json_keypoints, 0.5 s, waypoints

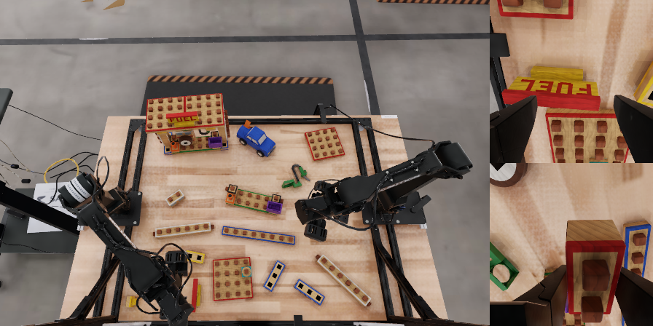R -51 -189 119, 8 25 -96, -96 29 0, 31. L -264 202 91, -6 -19 -98, 100 3 -6, 56. Camera -296 6 1050, 42 1 -91, 0 -100 -1
{"right": {"points": [-59.7, -219.0, 234.3, -26.1, -196.0, 118.5, -75.2, -181.1, 118.5]}, "left": {"points": [-256.8, 224.5, 208.9, -225.9, 202.5, 88.9, -301.4, 200.6, 93.7]}}

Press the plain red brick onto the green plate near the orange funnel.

{"right": {"points": [-59.3, -217.7, 235.3, -32.6, -193.8, 119.2, -68.5, -182.6, 119.4]}, "left": {"points": [-302.9, 265.6, 177.5, -264.0, 265.0, 57.7, -340.5, 265.1, 57.3]}}
